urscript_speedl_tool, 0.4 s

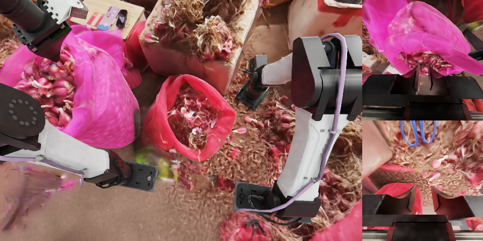R 225 725 270, 10 99 12, 77 -1 -64, 44. L -372 345 294, -5 99 15, 61 15 -78, 24. Camera 871, -8 96 27, 100 8 0

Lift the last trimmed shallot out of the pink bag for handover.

speedl(in_tool([0.000, 0.000, 0.000, 0.00, 0.00, 0.00]), a=5) # right
rq_move(125) # right
speedl(in_tool([-0.001, 0.000, 0.001, 0.00, 0.01, 0.00]), a=5) # left
rq_move(182) # left
